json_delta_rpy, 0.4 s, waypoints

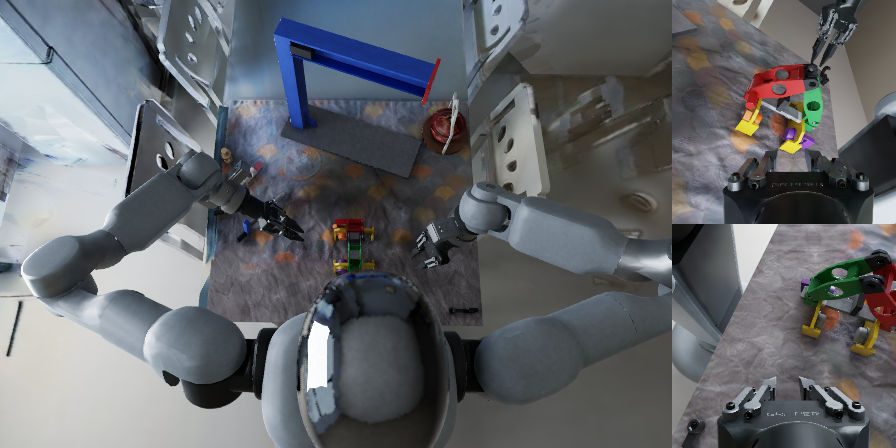R 256 -159 105, -16 34 -93, 93 36 -3, 27. L 323 134 118, -29 -77 -57, -84 -9 54, 33. Camera -8 28 1217, 31 1 -95, 2 -100 -1

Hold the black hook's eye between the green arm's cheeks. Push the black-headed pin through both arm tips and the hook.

{"right": {"position": {"x": -89.9, "y": -111.9, "z": -25.0}, "rotation": {"roll": -14.3, "pitch": -6.5, "yaw": -15.6}}, "left": {"position": {"x": 53.7, "y": 145.3, "z": -24.4}, "rotation": {"roll": 24.0, "pitch": -10.3, "yaw": -6.3}, "grip": 0.31}}
